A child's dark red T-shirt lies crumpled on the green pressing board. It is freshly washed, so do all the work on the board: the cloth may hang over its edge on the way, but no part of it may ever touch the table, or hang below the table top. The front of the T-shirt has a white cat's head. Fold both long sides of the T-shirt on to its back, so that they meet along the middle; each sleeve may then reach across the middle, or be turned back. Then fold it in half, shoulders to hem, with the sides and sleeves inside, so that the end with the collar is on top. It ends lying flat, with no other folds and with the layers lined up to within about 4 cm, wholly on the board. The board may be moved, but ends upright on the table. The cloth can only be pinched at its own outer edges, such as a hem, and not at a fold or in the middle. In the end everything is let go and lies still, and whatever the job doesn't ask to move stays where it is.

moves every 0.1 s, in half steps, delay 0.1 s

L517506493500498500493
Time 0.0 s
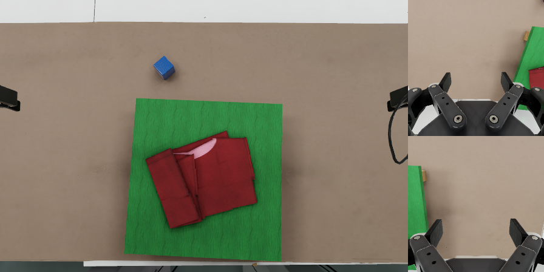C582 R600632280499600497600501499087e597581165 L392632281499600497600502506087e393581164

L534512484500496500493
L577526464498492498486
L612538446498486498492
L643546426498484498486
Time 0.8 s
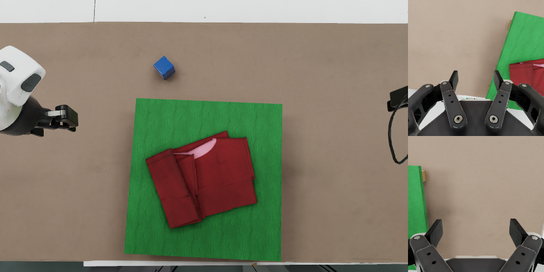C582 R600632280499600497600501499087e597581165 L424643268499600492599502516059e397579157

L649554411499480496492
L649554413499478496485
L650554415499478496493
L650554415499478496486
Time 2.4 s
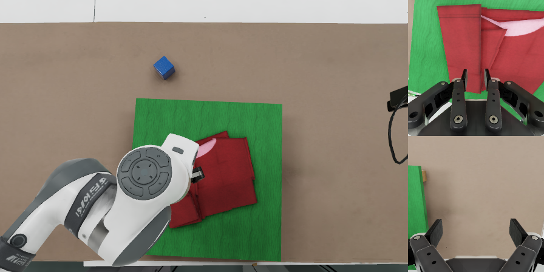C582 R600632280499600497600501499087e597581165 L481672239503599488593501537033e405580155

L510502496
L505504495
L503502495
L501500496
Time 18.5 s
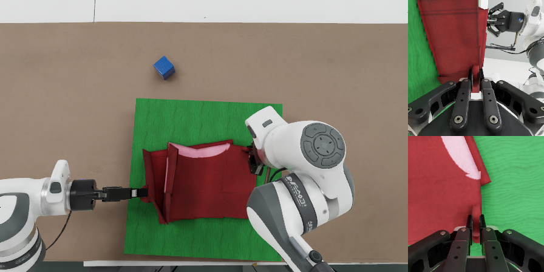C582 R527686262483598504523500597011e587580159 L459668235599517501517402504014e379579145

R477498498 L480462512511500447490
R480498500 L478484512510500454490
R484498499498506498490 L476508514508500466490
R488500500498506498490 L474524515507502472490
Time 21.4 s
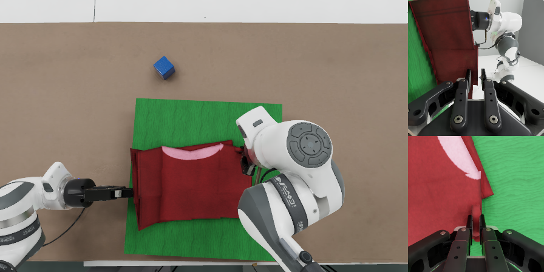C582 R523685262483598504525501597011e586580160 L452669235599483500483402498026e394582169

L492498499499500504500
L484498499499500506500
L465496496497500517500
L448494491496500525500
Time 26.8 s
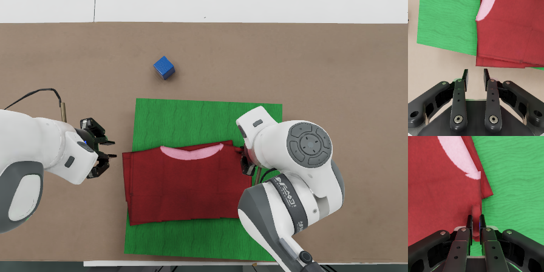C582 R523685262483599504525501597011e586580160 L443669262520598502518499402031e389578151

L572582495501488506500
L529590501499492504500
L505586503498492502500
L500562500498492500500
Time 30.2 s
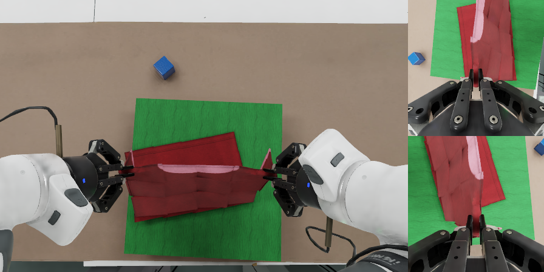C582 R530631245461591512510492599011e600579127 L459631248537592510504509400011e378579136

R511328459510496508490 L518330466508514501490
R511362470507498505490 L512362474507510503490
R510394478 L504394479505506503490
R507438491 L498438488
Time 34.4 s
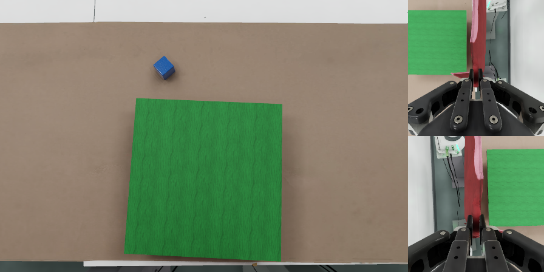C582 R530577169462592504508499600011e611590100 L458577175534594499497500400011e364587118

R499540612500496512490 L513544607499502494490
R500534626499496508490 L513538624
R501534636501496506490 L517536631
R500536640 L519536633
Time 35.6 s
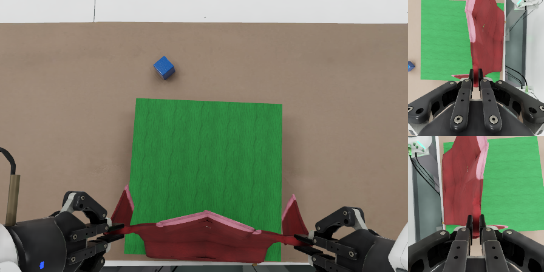C582 R533610227459591503512502599011e604581119 L463611231536593498500498400011e378580136

R512644624502500502490 L508638625
R512642624 L510638624
R510638626502502500490 L512632626502500498490
R508632628504502499490 L514626627501498496490
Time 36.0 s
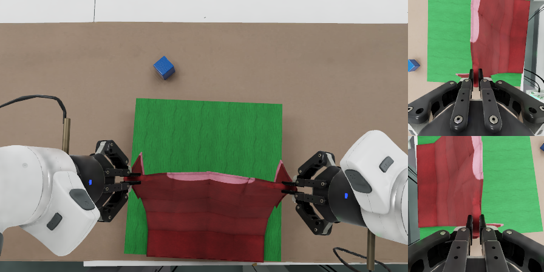C582 R535631245459591503514503599011e601579130 L464632250533594499501499400011e385578145

R507624631504506497490 L515616629500494498490
R507616631503508495490 L513608634500492498490
R505608633501510494490 L512600640500492498490
R506600637501510492490 L513596646500492500490
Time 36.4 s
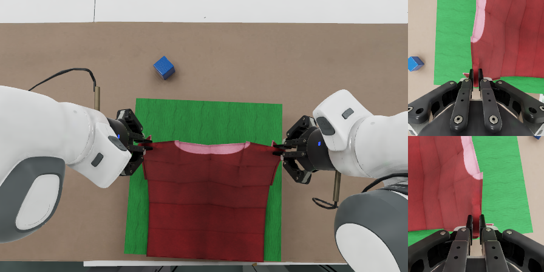C582 R537649264462592504519503598011e595578146 L466650268531595500505499400011e397580158

R502598638500510490490 L511596646500492500490
R500600638500512490490 L509598645500492502490
R492602627500514488490 L501600634503492504490
R486604616502514486490 L495602625503492504490
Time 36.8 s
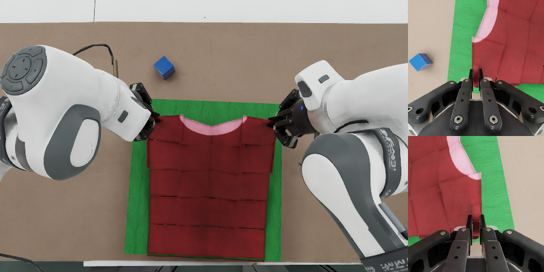C582 R537665282467594505524504597011e590581164 L467666286526597501510498401011e409585172

R481600603501512484490 L489598610503492504490
R476594594501510482490 L485594600501494506490
R473580576501508482490 L484580584501496506490
R471570564501506482490 L486570573501496506490e522550565
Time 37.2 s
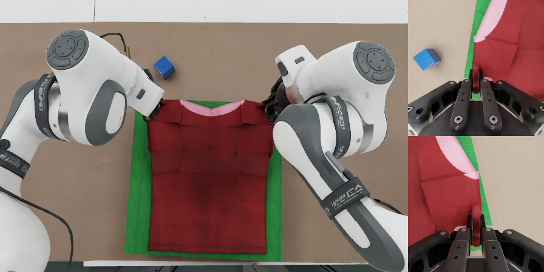C582 R537680294477597504530503595011e584587178 L465681298519598501514499401011e417593183

R476550547502504486490 L490550557e511538549
R480534534502504489490 L490536544502498502490
R488516522503502493490 L487520531
R492504514 L488508522
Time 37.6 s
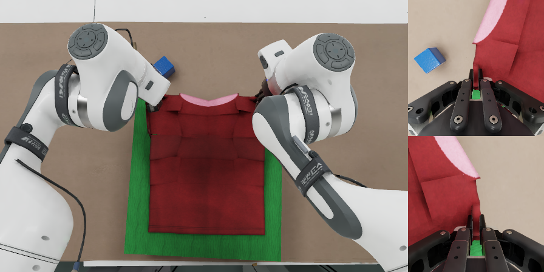C582 R534687300483598504531502595011e581592186 L465687303516599501514499401011e420598189

R495500507 L489502518
R496500503 L489502516
R496500501 L488504514
R496502501 L486506513
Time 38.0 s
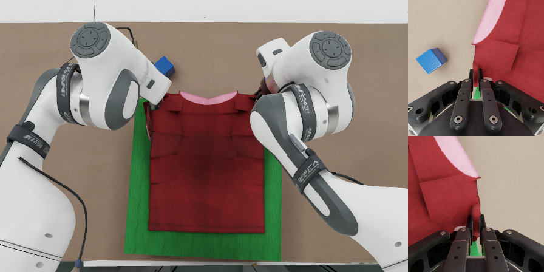C582 R534687301483599505531501595011e580593187 L465687304516599502514500401011e420599190

R496502501 L488506512
L492504510
L497502505
hold
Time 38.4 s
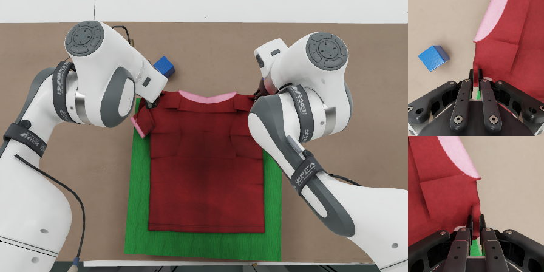C582 R534687300484599505532500595011e580593186 L463688306517599502515500401011e419599191

hold
hold
hold
hold
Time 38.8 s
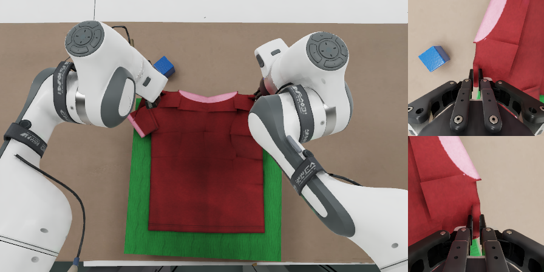C582 R534687301484599505532500595011e580593186 L464688306517599502515500401011e419599191

hold
hold
hold
hold
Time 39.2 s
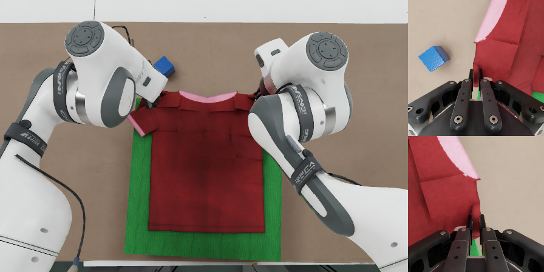C582 R534687301484599505532500595011e580593187 L464688306517599502515500401011e419599191

hold
hold
hold
hold
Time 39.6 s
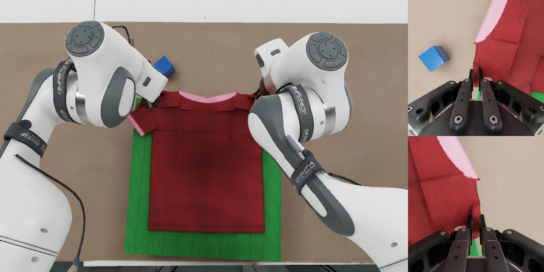C582 R534687301484599505532500595011e580593187 L464688306517599502515500401011e419599191

hold
hold
hold
hold
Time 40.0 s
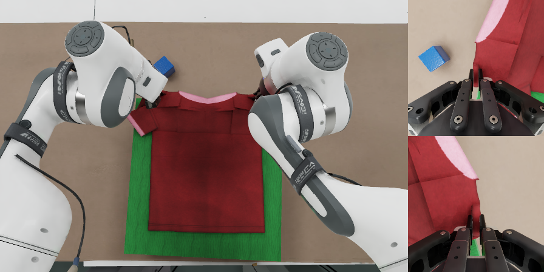C582 R534687301484599505532500595011e580593187 L464688306517599502515500401011e419599191

hold
hold
hold
hold
R500498498500500502515 L500500500500500500515
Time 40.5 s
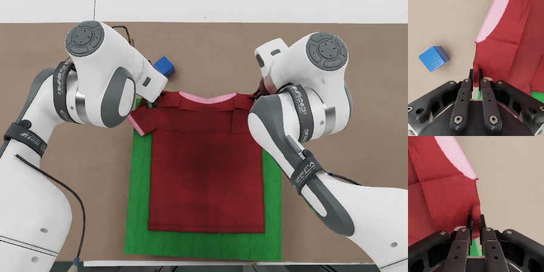C582 R534687301484599505532500595011e580593187 L464688305517599502515500401011e419599191

R500498498500500502515 L500500500500500500515
R500498498500500500515 L500500500500500500515
R499500496500500500507 L500500500500500500506
R501482496498502500500 L500482498
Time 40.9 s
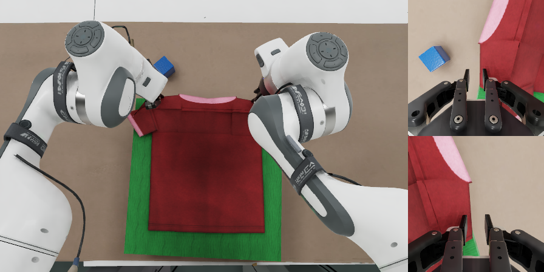C582 R533687301484599506532500595026e580593187 L464688306517599503515500401026e419599191

R503464495 L498466498500498500500
R520440486498518500500 L482442489498480500500
R538418475498534500500 L463426476496464501500
R573420453496560499500 L433430453494436501500
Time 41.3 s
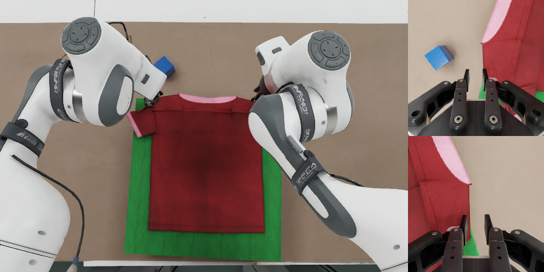C582 R534683302483598507538499592026e581591184 L462683307516599505521502402026e418597189

R602432433495580497500 L409440435494414499500
R619452414493592497505 L394458417493400497504
R625464403494598499505 L389470410495392497500
R623470401496600499506 L390478406495390495506
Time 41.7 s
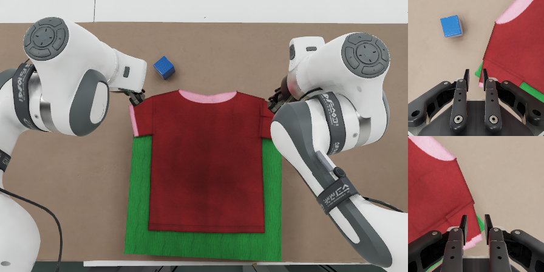C582 R549675296489599511574500567031e586586175 L447674303510599511563502422030e413590180

R621470404498602498500 L394482405495390495500
R614472409500600500500 L399484408497394494500
R611472414500596500500 L404484413499396494500
R589476430500578500500 L428486425499416494500
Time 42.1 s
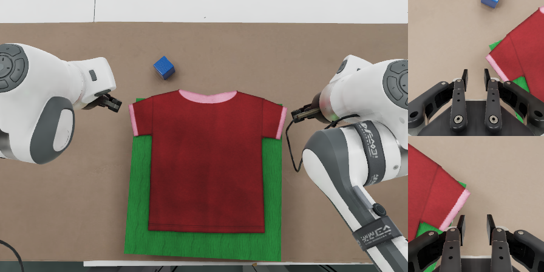C582 R566671285498599514598500520032e592580163 L429671294502599513594503467032e404583170

R571480441500560500500 L449490438499436494500
R543486458498536500500 L476494455501462494500
R525490469498520500500 L492500467499478496500
R516492477498508500500 L502502475499488496500
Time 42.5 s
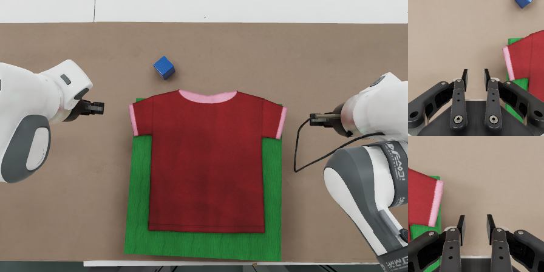C582 R574669280500599515600500497032e595579156 L422669289500599513600501491032e398581164

R513492481 L504502479500492498500
R513492481 L505500481502494498500
R513490483 L505500483502494498500
R511490484 L505498483
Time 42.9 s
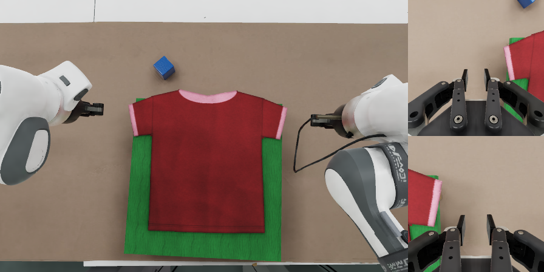C582 R574670279500599514600500496032e595578155 L422670288500599513600501494032e397580163

R508492486 L503498485
R505496491 L503496491
R501500496 L501498496
hold
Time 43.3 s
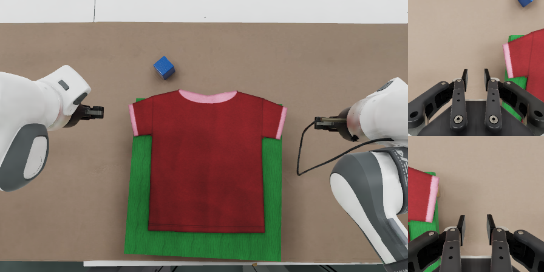C582 R575668277500599514600500495032e596578153 L422669286501599514600500495032e396580162

hold
R499502504 L501502504
R499500504 L501502504
R499500504 L499502504
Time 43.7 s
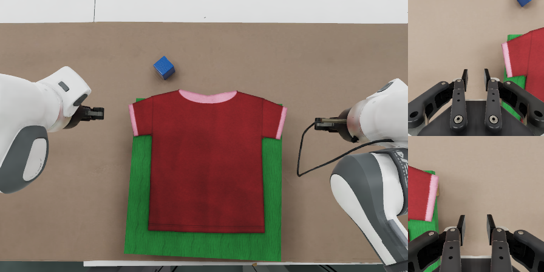C582 R575668277500599514600500495032e596578153 L423669286501599514600500495032e395580161

R499500504 L497502505
R499500504 L497502505
R499500504 L497502505
R499500504 L497502505
R482508503500504500500 L512508500500496500500
R464516502500508500500 L530516495500490500500
R433530502500516500500 L561530487498482500500
R407544500500520498500 L584542479498474502500
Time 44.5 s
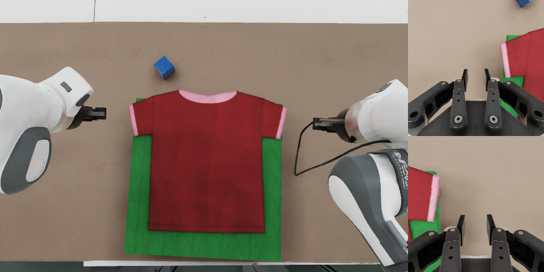C582 R572669276501599514600501491032e595578154 L426670285501599514600499499032e396580162

R391556503500524498500 L597550477498470502500
R386562508502524500500 L604554478500470502500
R407562512502520500500 L584554483500476502500
R427560515502516500500 L563552489500480502500
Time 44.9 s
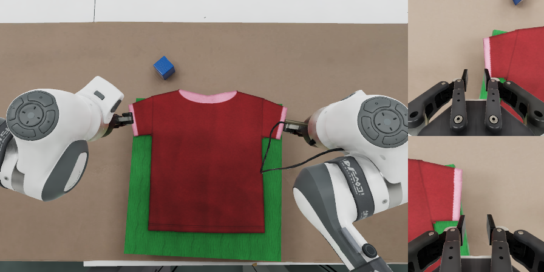C582 R556676274503599513598499479032e592579157 L441677280498599514599500514032e400581163

R458554517502510502500 L532548494498488502500
R479550520 L512546500498494500500
R491546518 L502542502
R494546513 L502540502
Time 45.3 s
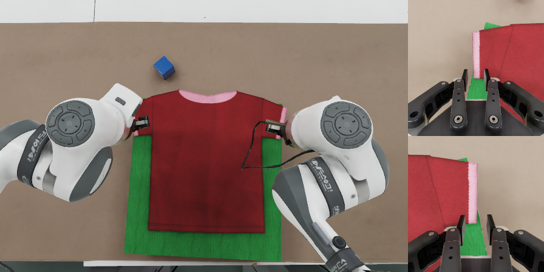C582 R552682275504599513597499475032e590580160 L445684279497599513598501519032e403581165

R496540511 L502534502
R496534511 L503528504
R496524513 L503518504
R496518513 L503512504
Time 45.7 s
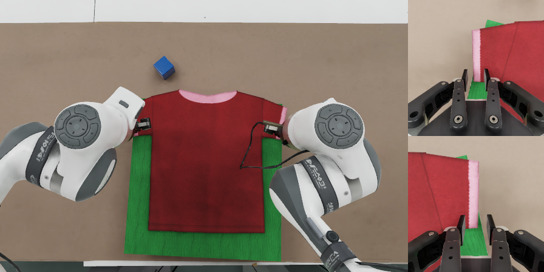C582 R551686275504599513597499475032e589580162 L445687279496599514598501518032e404582166

R496514513 L503508504
R496514513 L503508504
R496514513 L503508504
R498512511 L503508504
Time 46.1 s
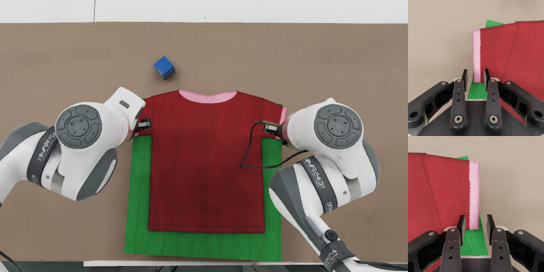C582 R551687275504599513597500475032e589580162 L445688279496599513598501519032e405582166

R499510506500500500468 L503506504500498498468
R501504504500500500468 L504502501500500500468
R500500502500500500469 L504498501500500500469
R500496502500500500483 L504496499500500500486
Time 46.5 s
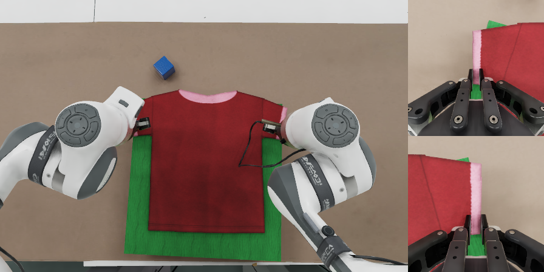C582 R551688276504599513597500474012e588581164 L445689280497599513598500520011e405582167

R500496500500500500488 L504496499500500500488
R498496500500500500488 L502496500500500500488
R498496500500498500488 L502496500500500500488
R498496500
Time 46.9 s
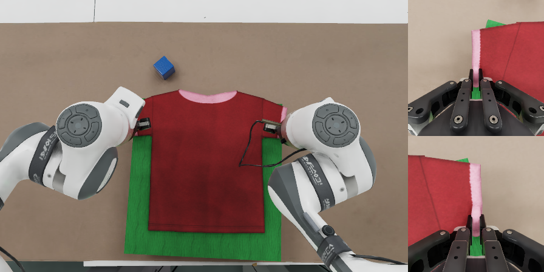C582 R551688276503599513597500474012e588581164 L445689280497599513598500520011e405582167

R498496500
R500496500
hold
hold
hold
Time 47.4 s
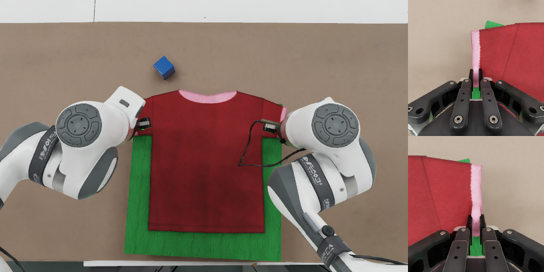C582 R551688276503599514597500474012e588581164 L445688280497599513598500520011e405582167

hold
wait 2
R502498498501500504490 L506482499502500500490
R502496498501500508490 L510466498506502501490
R500494498506500521490 L528424497514506502490
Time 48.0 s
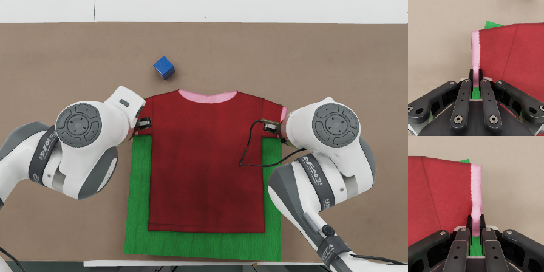C582 R551688277503599514597500475012e589581163 L446687280498599514598500520011e405582166

R497492496508500533490 L541388493521508502490
R498492488510500543490 L563358489523512504490
R501490482510502547490 L580344482523516504490
R502488477512502547490 L600354482521520506490
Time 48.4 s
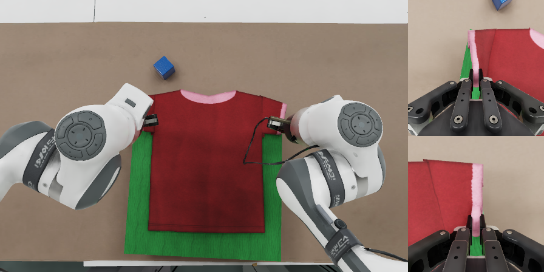C582 R551687279484597518595520477012e590580161 L458667280499597526599497513011e403581162

R502486477512504545490 L614368488519524507490
R502488477510504537490 L631408493516526507490
R502490479507504529490 L640440500512528510490
R500492480505504519490 L641486508506526511490
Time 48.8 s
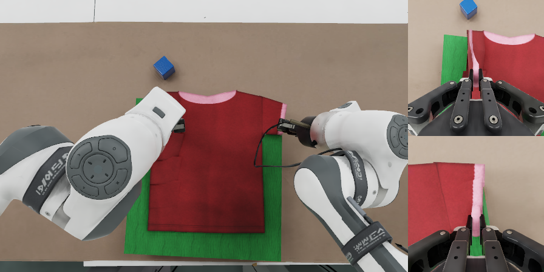C582 R551686278469593522591535478012e592579159 L477652277504595532600495502011e404581160

R499494482502504512490 L643522516502524512490
R497494484502504510490 L625554521502518512490
R495494485501504508490 L609572521499512508490
R495494485501504508490 L560568520501500504490
